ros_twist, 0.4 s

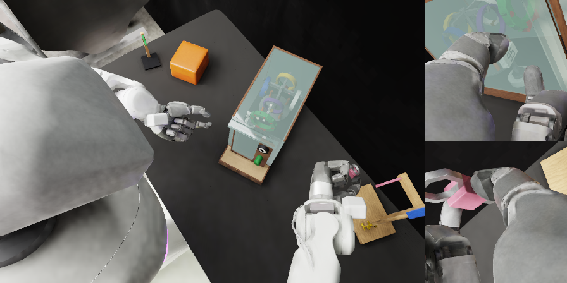R 585 -269 213, 95 -26 -18, -25 -96 10, 16, tips -46 -80 192, -43 -104 192, -23 -75 100, -5 -78 94, 15 -85 83. L 412 91 175, 71 -70 7, -12 -23 -97, 26, tips -42 80 195, -40 113 194, -17 76 102, 2 79 96, 21 80 84. Camera 180 -208 948, 24 29 -93, 77 -64 0

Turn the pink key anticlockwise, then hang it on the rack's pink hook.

right_twist: {linear: {x: 0.032, y: -0.120, z: -0.103}, angular: {x: 0.38, y: 0.29, z: -0.25}}
right_gripper: {position: 0.000}
right_thumb: {thumb_x: 0.000, thumb_y: 0.000, thumb_z: 0.000}
right_index: {index_x: 0.000, index_y: 0.000, index_z: 0.000}
right_middle: {middle_x: 0.000, middle_y: 0.000, middle_z: 0.000}
right_ring: {ring_x: 0.000, ring_y: 0.000, ring_z: 0.000}
right_little: {little_x: 0.000, little_y: 0.000, little_z: 0.000}
left_twist: {linear: {x: 0.000, y: 0.000, z: 0.000}, angular: {x: 0.00, y: 0.00, z: 0.00}}
left_gripper: {position: 0.029}
left_thumb: {thumb_x: 0.000, thumb_y: 0.000, thumb_z: 0.000}
left_index: {index_x: 0.000, index_y: 0.000, index_z: 0.000}
left_middle: {middle_x: 0.000, middle_y: 0.000, middle_z: 0.000}
left_ring: {ring_x: 0.000, ring_y: 0.000, ring_z: 0.000}
left_little: {little_x: 0.000, little_y: 0.000, little_z: 0.000}
